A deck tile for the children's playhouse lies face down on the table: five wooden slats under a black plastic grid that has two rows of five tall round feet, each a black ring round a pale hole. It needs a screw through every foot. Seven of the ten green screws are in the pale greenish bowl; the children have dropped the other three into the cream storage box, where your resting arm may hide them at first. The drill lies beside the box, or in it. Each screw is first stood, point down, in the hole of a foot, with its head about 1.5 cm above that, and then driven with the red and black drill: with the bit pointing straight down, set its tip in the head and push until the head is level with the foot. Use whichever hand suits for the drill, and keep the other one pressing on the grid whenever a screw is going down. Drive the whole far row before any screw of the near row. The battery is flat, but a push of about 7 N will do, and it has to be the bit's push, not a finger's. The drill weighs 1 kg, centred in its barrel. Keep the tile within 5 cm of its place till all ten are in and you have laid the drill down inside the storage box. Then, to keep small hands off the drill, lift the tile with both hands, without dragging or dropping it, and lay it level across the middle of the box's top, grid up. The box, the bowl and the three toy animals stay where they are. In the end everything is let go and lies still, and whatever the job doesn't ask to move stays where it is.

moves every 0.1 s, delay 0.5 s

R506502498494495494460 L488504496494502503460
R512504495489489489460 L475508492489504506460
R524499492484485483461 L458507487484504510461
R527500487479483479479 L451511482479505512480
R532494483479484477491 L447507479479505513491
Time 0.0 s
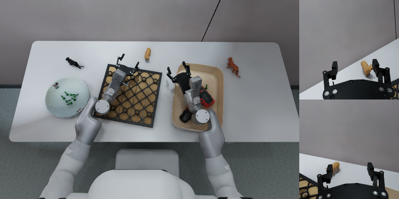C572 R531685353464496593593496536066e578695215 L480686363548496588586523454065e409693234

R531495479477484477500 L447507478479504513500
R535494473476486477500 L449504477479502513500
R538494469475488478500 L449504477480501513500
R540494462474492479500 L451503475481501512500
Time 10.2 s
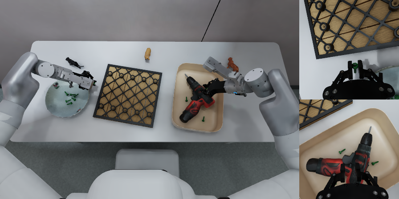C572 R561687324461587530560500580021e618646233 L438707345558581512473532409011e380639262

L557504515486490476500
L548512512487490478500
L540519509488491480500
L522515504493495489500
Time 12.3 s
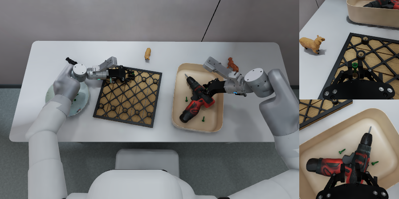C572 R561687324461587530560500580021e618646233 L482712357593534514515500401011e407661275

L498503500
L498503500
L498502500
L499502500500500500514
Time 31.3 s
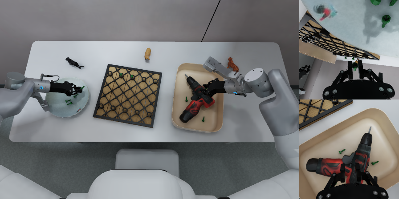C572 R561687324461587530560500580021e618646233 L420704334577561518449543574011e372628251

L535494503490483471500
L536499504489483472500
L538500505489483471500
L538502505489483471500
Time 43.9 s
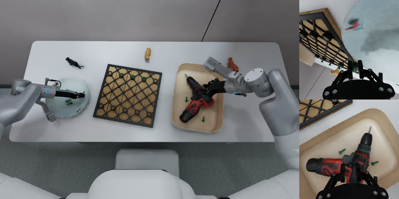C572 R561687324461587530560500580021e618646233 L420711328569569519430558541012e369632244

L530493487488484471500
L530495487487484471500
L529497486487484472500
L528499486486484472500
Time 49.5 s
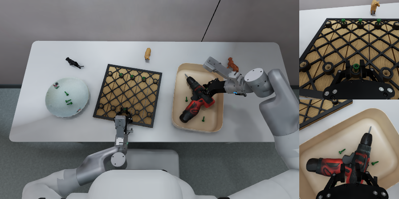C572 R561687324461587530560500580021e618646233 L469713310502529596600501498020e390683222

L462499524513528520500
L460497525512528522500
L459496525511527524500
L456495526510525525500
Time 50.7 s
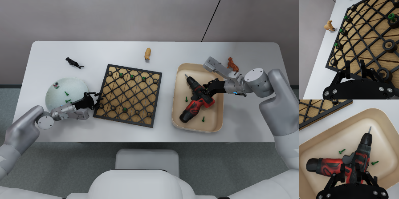C572 R561687324461587530560500580021e618646233 L436710327579542544506567426020e367646231

L460500509495509533500
L465502508494509533500
L468503506493509533500
L478507505494508529500
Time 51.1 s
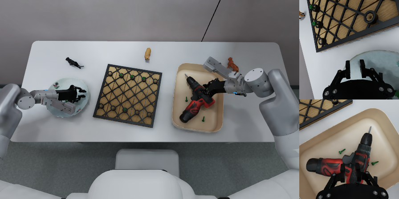C572 R561687324461587530560500580021e618646233 L411714332552582526454552428020e369645238

L485512503495507525500
L495509501497504514500e505494514
L502501501499502504500
L502497502
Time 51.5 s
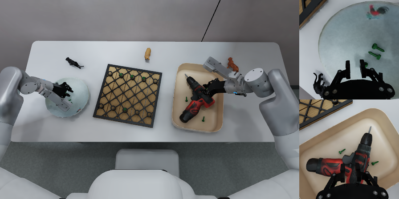C572 R561687324461587530560500580021e618646233 L396716333512598514429519432020e372645246

L502499500
L502500500
L502500500
hold
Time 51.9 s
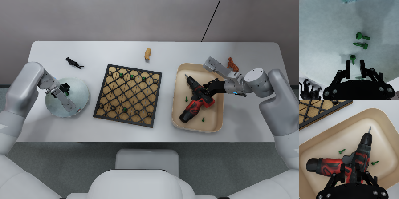C572 R561687324461587530560500580021e618646233 L391719334491599510424500435020e375645252

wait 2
L500506500500499500500
L500510501
L498512500500498500500
L497510500e500493503
L497507500e499490503
L494503501
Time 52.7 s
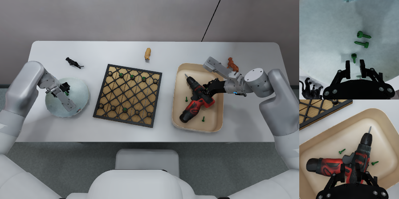C572 R561687324461587530560500580021e618646233 L392720335491599511424500435020e375645253

L495504501
L496507500
L496508500
L497505500500498500495e500494503
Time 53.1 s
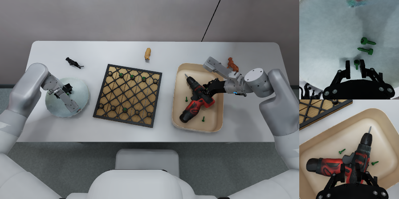C572 R561687324461587530560500580021e618646233 L393724335491599510424500435020e375644254

L497502500500498500495e500493502
L495498501500499501494
L496499501500499500494
L497500500500499500495
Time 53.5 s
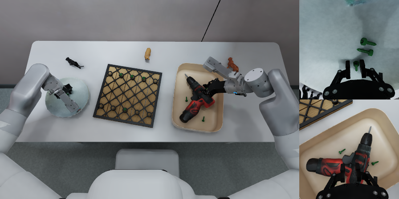C572 R561687324461587530560500580021e618646233 L392725335491599511424500434020e375643254

L497500500500499500495
L497500500500499500495
L498500500500499500495
L498500500500500500507
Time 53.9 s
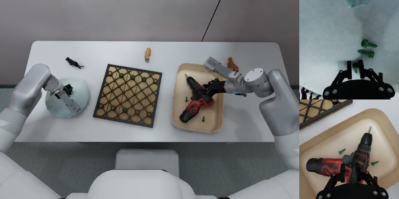C572 R561687324461587530560500580021e618646233 L392726335491599510425500434012e375642255

hold
hold
hold
hold
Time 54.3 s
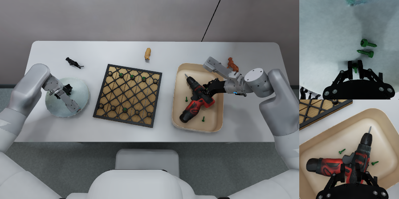C572 R561687324461587530560500580021e618646233 L392726335491599510425500433011e375642255

L500492500
L500484500
L512479506504493490500
L524478511507486479500
L529479515506482475500e494492492
L532482516505480473500e496494494
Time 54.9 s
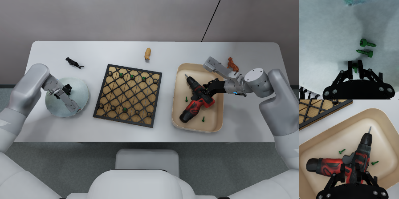C572 R561687324461587530560500580021e618646233 L391725335491599510426499433012e375641254

L534482519504479473500
L535483519502479473500
L540485521501480473500
L541488521500481472500
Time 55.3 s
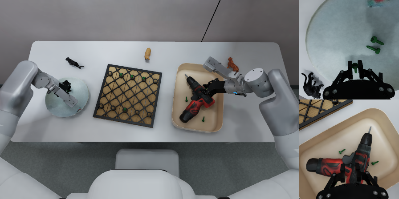C572 R561687324461587530560500580021e618646233 L399717338514598516441521422012e373640252

L544492521498482472500
L543496521496481472500
L544499521496481471500
L543501521495482472500
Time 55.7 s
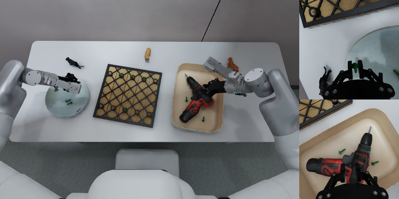C572 R561687324461587530560500580021e618646233 L415709346545585528481539410012e373641251

L541505519493482472500
L541505518493482471500
L532512513493484476500
L525518509493486479500
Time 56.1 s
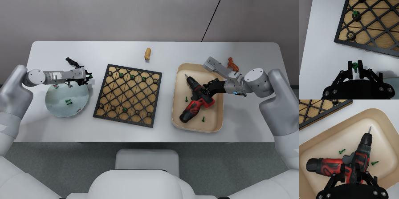C572 R561687324461587530560500580021e618646233 L432705355567562541524534409012e375646252

L514512504496493488500
L507506499498499497500
L502498501
L503497501
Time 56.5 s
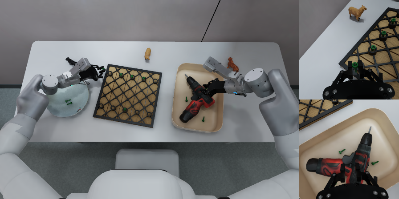C572 R561687324461587530560500580021e618646233 L448707364574537557559506419012e379656253

L503497501
L503497500
L503498500
L503499500
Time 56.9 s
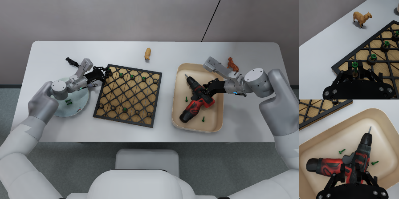C572 R561687324461587530560500580021e618646233 L450710364573535558562500422012e382659253

L502499500
hold
hold
hold
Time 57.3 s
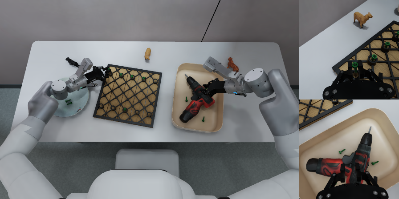C572 R561687324461587530560500580021e618646233 L450710364573535558562500422012e382659253

L499504500
L498508500
L497511501
L496511500
L497511499
L497511499
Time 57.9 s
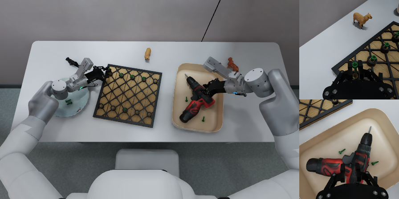C572 R561687324461587530560500580021e618646233 L450710364574534558562500421012e382660254

L498512499
L498508499
L498506498
L497505498
